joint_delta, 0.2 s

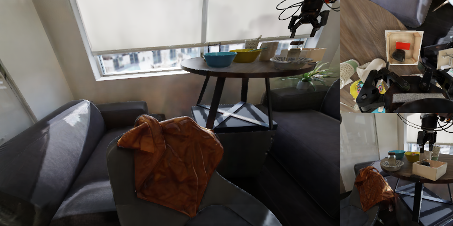R joints -22 35 -32 -61 18 92 -125, 537 -471 117, -1 0 -100, -98 22 1, 85. Camera 178 519 151, 78 -41 -47, -50 -86 -6

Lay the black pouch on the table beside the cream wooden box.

R506501502467503530496481
